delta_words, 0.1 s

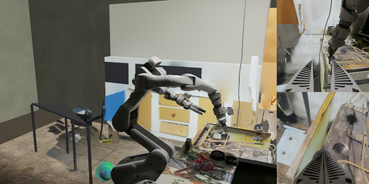R 682 754 1771, 34 94 -2, -7 1 -100, 0. L 530 631 1944, 78 34 -53, -57 0 -82, 58. Camera 830, 0 23 97, 100 0 0

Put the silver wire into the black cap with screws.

R down 6 near 1 tipaway 0 L right 0 open 2
